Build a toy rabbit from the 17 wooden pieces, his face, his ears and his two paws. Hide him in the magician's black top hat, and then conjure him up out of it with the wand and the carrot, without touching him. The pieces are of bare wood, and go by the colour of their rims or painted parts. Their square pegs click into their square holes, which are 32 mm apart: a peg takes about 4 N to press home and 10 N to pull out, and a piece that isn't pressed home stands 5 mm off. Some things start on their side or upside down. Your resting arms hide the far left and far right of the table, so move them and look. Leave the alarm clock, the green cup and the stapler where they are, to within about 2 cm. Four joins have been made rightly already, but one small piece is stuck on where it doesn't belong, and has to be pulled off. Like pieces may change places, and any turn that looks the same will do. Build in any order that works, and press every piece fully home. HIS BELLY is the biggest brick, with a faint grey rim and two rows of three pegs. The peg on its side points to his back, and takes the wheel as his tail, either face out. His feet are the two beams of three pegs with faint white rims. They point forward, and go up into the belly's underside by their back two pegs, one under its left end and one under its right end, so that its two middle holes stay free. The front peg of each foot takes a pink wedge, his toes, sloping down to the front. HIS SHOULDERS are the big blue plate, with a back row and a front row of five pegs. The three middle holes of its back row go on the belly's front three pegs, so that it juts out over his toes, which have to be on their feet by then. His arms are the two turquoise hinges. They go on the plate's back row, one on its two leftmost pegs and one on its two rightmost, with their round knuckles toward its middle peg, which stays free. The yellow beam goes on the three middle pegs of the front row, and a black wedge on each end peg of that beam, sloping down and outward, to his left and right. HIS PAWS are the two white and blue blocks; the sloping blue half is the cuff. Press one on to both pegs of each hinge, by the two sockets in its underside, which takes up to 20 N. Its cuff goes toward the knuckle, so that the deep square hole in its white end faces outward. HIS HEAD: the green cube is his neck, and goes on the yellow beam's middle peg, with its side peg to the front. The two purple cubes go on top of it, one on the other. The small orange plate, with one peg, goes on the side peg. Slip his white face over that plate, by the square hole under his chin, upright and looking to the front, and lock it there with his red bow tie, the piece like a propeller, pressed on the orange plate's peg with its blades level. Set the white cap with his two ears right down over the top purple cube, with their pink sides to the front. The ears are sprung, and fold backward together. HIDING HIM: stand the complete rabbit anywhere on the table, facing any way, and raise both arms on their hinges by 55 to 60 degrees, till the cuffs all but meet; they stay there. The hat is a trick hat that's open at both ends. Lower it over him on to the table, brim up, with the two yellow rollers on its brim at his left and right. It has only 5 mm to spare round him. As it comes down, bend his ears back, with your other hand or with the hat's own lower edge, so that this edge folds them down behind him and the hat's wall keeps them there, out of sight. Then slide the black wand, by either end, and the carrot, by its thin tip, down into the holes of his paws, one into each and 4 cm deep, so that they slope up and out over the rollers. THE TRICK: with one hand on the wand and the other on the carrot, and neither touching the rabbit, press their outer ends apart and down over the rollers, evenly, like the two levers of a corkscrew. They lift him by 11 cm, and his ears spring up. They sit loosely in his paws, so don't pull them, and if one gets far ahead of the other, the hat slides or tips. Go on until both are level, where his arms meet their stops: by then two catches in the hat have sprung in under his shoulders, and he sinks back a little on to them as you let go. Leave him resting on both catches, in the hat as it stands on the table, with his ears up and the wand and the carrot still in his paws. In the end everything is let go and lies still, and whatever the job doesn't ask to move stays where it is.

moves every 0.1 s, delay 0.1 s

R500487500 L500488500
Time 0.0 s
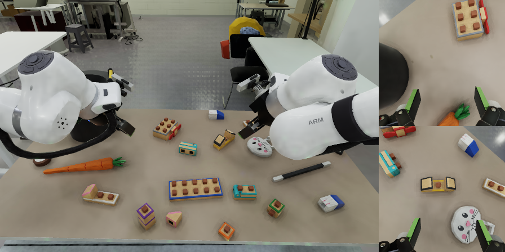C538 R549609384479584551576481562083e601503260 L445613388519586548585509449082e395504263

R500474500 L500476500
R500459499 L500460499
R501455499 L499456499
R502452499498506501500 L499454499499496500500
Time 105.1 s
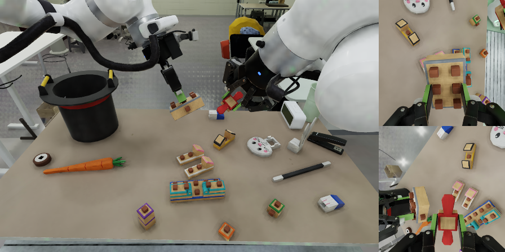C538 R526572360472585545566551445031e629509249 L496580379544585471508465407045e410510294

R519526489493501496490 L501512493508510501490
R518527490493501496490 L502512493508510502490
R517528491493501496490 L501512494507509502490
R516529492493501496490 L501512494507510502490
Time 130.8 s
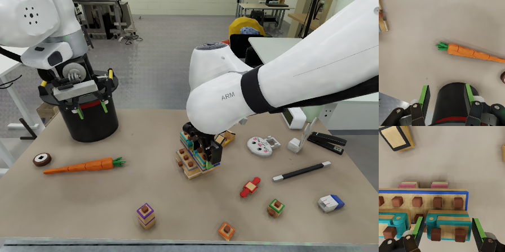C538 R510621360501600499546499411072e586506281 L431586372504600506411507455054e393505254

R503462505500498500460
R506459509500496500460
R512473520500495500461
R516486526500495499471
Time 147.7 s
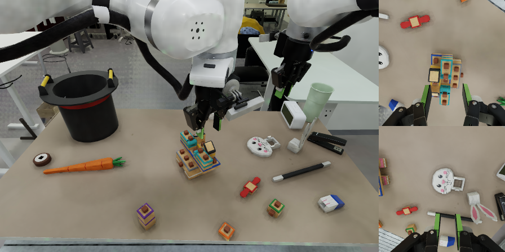C538 R573580391499600505589499546022e603503273 L514590354502600502418503443049e417508283

R523501507 L523505492
R536499511501500501500 L535510486499498501500
R520499507 L521507493
R514503505 L517504496
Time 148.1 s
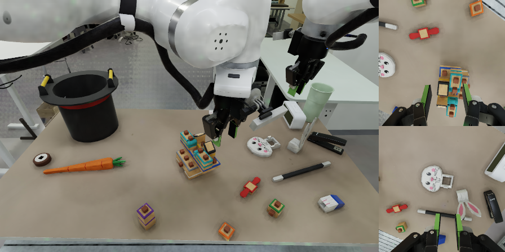C538 R584580394498600505589499546022e604503273 L524593350502600501420502440049e422511287

R521506507 L522506491500499500500
R535507511501500501500 L533512485
R520504507 L521509493
R514507505 L517506495500498500500
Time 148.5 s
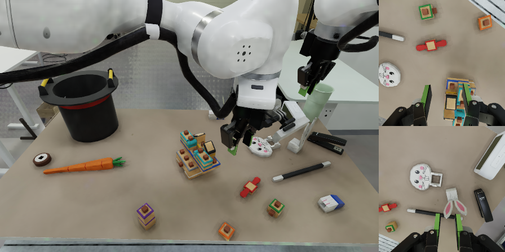C538 R594582397498600506589499546022e605503274 L534597346501600501420502440049e427514291

R520513507501499500500 L521508490
R532517510 L531516483500498501500
R517510506 L519511492
R501502502 L515509494
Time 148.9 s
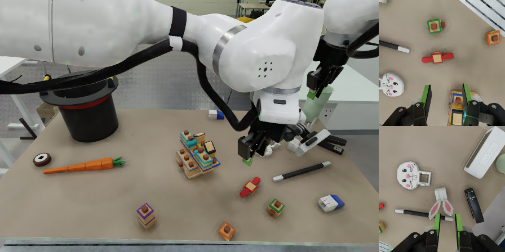C538 R603587399499600506589498546022e605503276 L543602341501600501422501437049e433518294

R495499500 L517512489499499500500
L526521481499498500500
L517514491
L512511493
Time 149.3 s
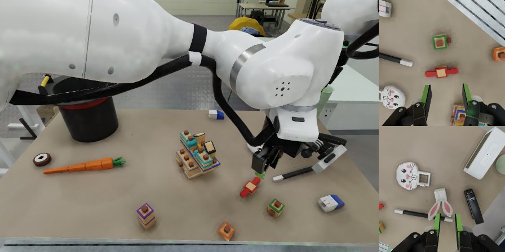C538 R602586399498600507588498547022e605503276 L550608336501600500423500436049e439522296

L514513489500499500500
L520522483500498501500
L516516490
L509510497
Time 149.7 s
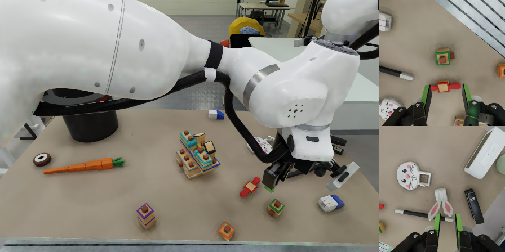C538 R602586399498600507589499546022e605503276 L556615331500600500424500435049e443526297

L505509497
L506514494500499500500
L506513495
L504507498
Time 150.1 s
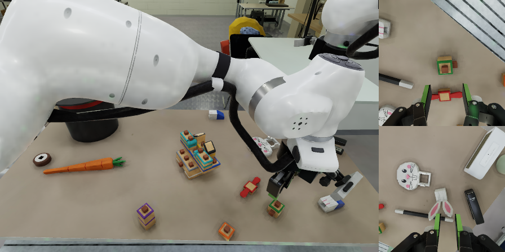C538 R602586399498600507588499547022e605503276 L558620329500600499425500434049e446528297

L503505499
L504506498
L504507498
L504506498
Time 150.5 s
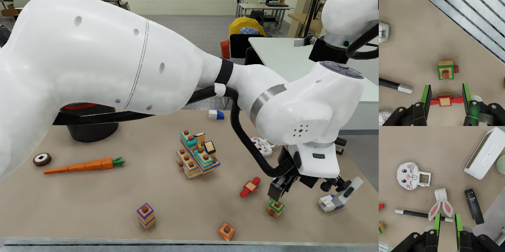C538 R602586399498600507588499547022e605503276 L559622328500600499425500434049e447529297

L503504499
L502502499
hold
hold
